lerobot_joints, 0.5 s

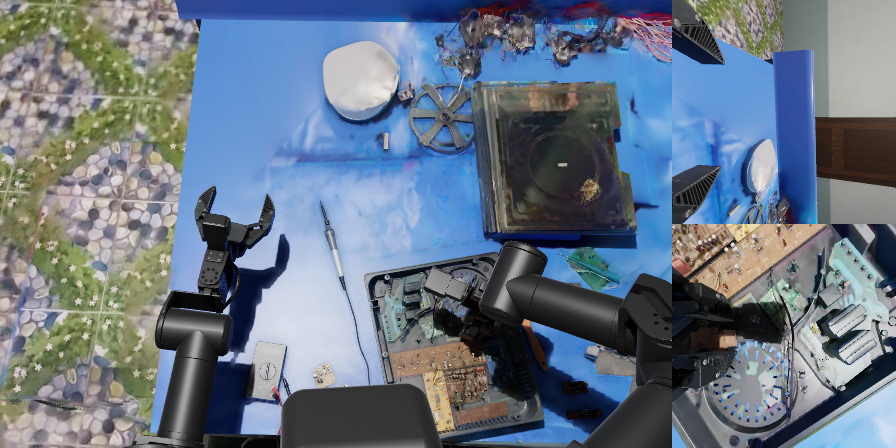R joints -70 -50 108 -101 -57 58 7, 354 -263 22, 0 0 -100, 91 -42 0, 38. L joints -2 12 -6 -90 9 11 -3, 595 226 170, 96 -13 -24, -14 -99 -2, 108. Camera 72 9 1351, 35 2 -94, 2 -100 -1
{"right_j1.pos": -70.4, "right_j2.pos": -50.0, "right_j3.pos": 107.5, "right_j4.pos": -100.9, "right_j5.pos": -57.4, "right_j6.pos": 58.2, "right_j7.pos": 6.8, "right_grip.pos": 35, "left_j1.pos": -2.2, "left_j2.pos": 12.0, "left_j3.pos": -6.2, "left_j4.pos": -90.3, "left_j5.pos": 9.1, "left_j6.pos": 11.2, "left_j7.pos": -2.5, "left_grip.pos": 100}

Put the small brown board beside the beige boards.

{"right_j1.pos": -70.5, "right_j2.pos": -50.0, "right_j3.pos": 107.7, "right_j4.pos": -100.9, "right_j5.pos": -57.2, "right_j6.pos": 58.1, "right_j7.pos": 7.0, "right_grip.pos": 13, "left_j1.pos": -2.2, "left_j2.pos": 12.0, "left_j3.pos": -6.2, "left_j4.pos": -90.3, "left_j5.pos": 9.1, "left_j6.pos": 11.2, "left_j7.pos": -2.5, "left_grip.pos": 100}
